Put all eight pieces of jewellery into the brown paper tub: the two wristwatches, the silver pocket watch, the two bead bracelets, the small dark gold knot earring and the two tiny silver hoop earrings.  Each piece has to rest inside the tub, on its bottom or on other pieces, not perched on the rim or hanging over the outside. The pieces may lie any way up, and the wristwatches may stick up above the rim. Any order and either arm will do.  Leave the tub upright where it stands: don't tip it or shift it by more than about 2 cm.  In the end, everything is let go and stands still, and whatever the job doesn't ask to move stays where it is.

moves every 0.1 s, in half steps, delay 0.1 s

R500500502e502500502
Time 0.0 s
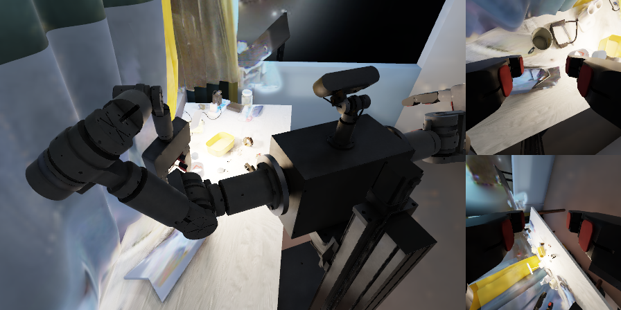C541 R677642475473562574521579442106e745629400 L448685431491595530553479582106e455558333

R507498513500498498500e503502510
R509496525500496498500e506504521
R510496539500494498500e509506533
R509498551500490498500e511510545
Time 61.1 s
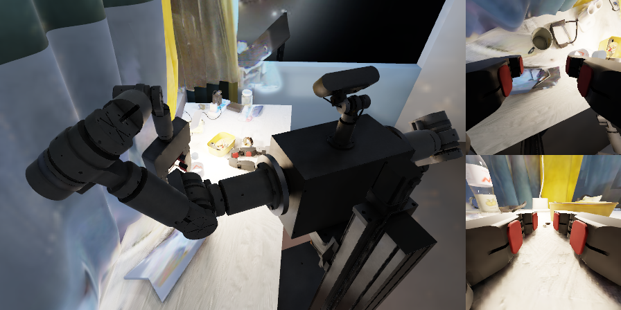C541 R501735519401504511511501599051e652693465 L448685431491595530553479582106e455558333

hold
hold
R500500500500500500514
hold
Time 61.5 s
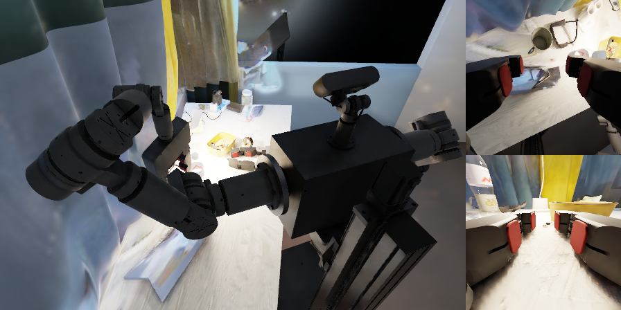C541 R501735519401504511511501599051e652693465 L448685431491595530553479582106e455558333

R500500500500500500508
R500500500
hold
R500500500500500500507
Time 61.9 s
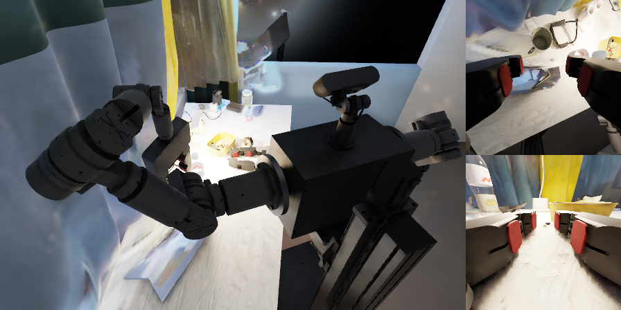C541 R501735519401504511511500599053e652693465 L448685431491595530553479582106e455558333

hold
R500502500500500500510
hold
R500500500500500500506
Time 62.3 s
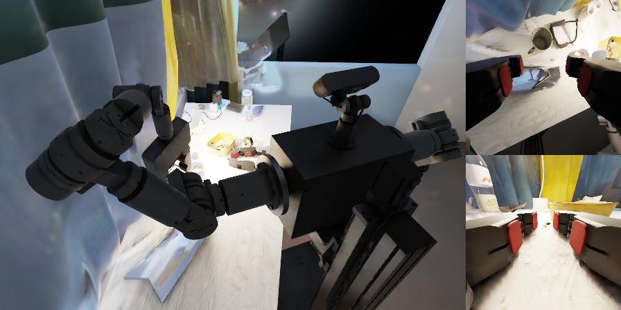C541 R501735519401504511511501599050e652693465 L448685431491595530553479582106e455558333

hold
R500500500500500500505
hold
R500500500500500500505
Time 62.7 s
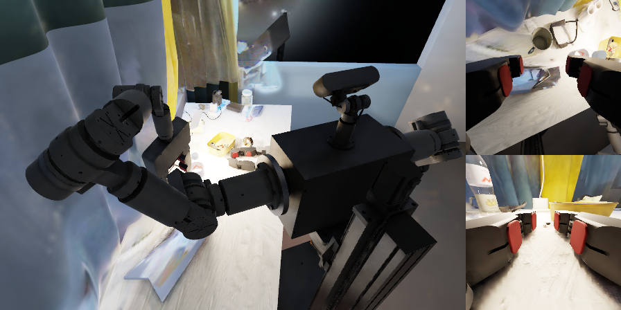C541 R501735519401504511511501599052e652693465 L448685431491595530553479582106e455558333

hold
hold
hold
hold
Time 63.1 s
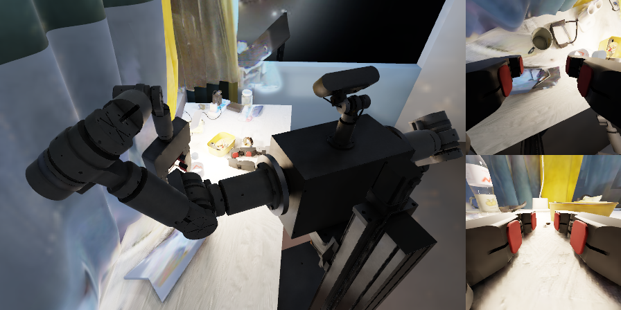C541 R501735519401504511511501599052e652693465 L448685431491595530553479582106e455558333

hold
hold
hold
R498500500500498500505
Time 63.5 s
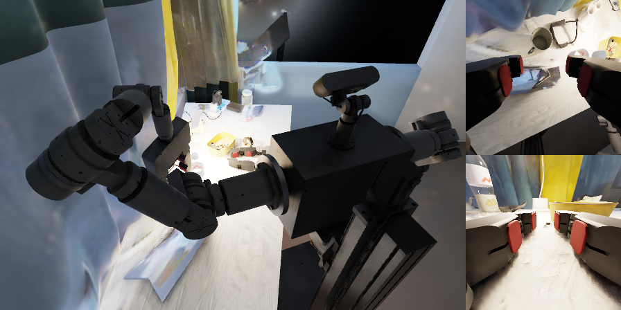C541 R501735519401504511511501599053e652693465 L448685431491595530553479582106e455558333

hold
R500498500500500500506
hold
R500500500500500500507
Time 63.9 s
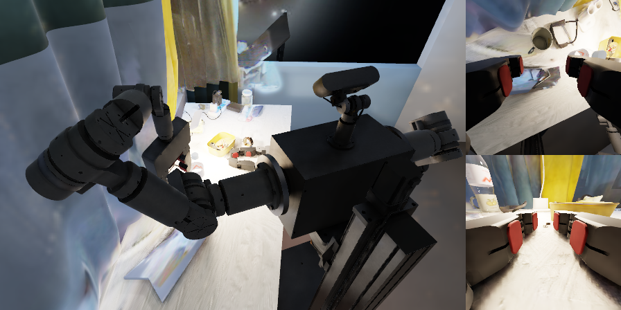C541 R501735519401504510510500599052e651693465 L448685431491595530553479582106e455558333

hold
hold
hold
hold
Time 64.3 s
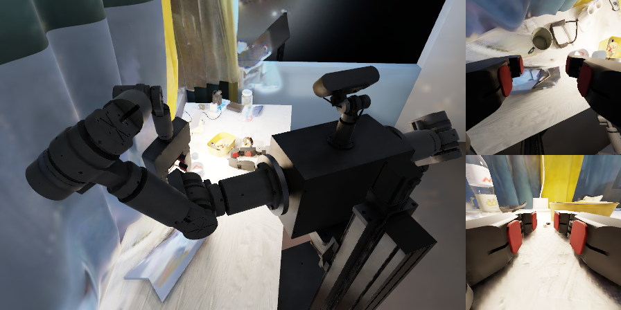C541 R501735519401504510510501599052e651693465 L448685431491595530553479582106e455558333

hold
hold
R500500500500500500506
hold
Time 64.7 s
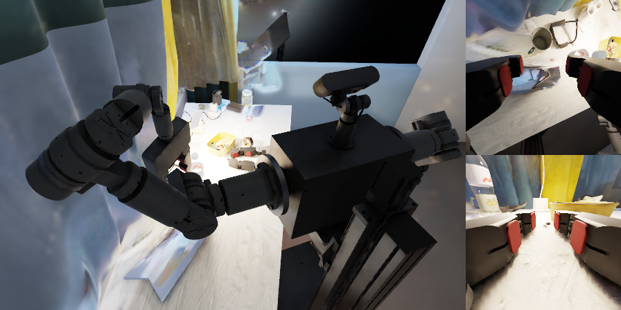C541 R501735519401504510510501599052e651693465 L448685431491595530553479582106e455558333

hold
R500500500500500500505
hold
R500500500500500500507
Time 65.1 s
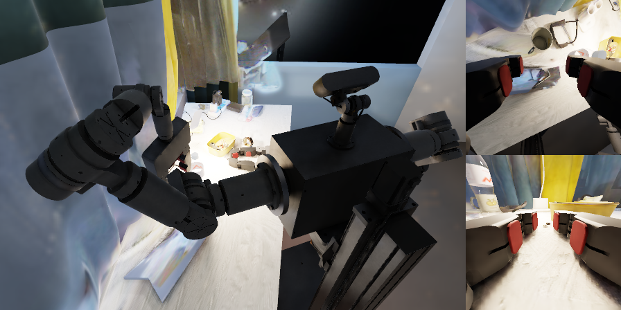C541 R501735519401504510510501599051e651693465 L448685431491595530553479582106e455558333

hold
hold
hold
hold
